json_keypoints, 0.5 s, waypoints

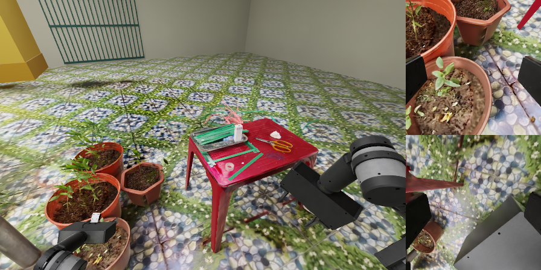R 457 -282 122, 24 6 -97, -75 -62 -22, 86. L 566 417 -119, 74 4 -67, 2 -100 -4, 86. Base. Head 0 34. Camera 142 2 609, 83 -1 -56, -1 -100 0
{"right": {"points": [428.2, -289.8, 238.5, 496.7, -249.6, 134.1, 416.9, -315.2, 110.3]}, "left": {"points": [476.8, 411.9, -39.2, 567.2, 363.8, -121.3, 564.9, 469.7, -117.2]}, "base": [0.0, 0.0, 0.000], "head": [0.000, 0.588]}

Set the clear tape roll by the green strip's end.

{"right": {"points": [428.1, -289.9, 238.5, 496.7, -249.6, 134.2, 417.0, -315.3, 110.3]}, "left": {"points": [476.9, 411.8, -39.1, 567.2, 363.9, -121.3, 564.9, 469.8, -117.2]}, "base": [21.0, -13.4, 0.043]}
